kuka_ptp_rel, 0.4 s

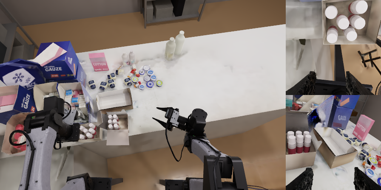R joints -1 88 25 47 -68 -30, 312 -79 156, 38 91 -12, 90 -35 26, 49. L joints 14 74 66 -81 0 7, 196 282 162, 2 1 -100, 11 -99 -1, 37. Camera 52 -23 878, 44 1 -90, 3 -100 0

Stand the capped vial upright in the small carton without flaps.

R: GRIP(49.9)
L: PTP_REL {A1 0.03, A2 0.52, A3 1.54, A4 -0.49, A5 -0.10, A6 0.21}
L: GRIP(37.8)
